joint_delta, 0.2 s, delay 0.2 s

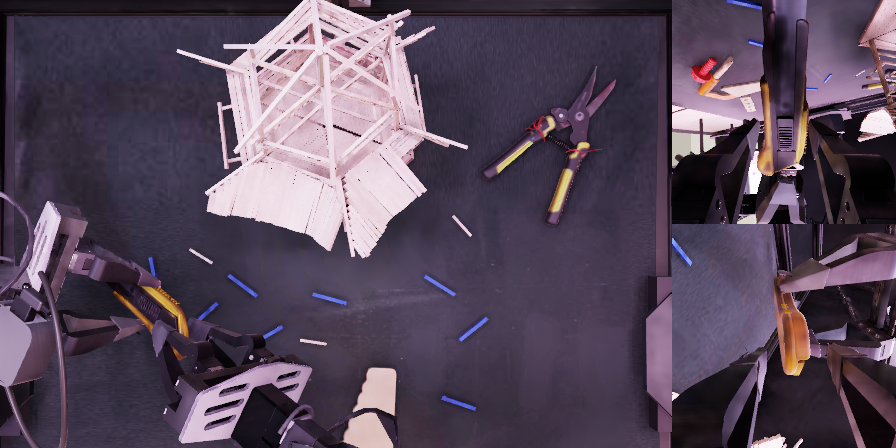R joints 6 23 0 -73 30 -11, 56 144 187, 42 77 -48, 8 50 86, 33. L joints 47 -25 55 -60 54 109, 81 188 162, -24 -74 -63, 90 -41 14, 39. Camera 146 -8 698, 2 1 -100, -1 -100 -1

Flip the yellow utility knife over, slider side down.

R500500500503501500467 L500500500500501500461
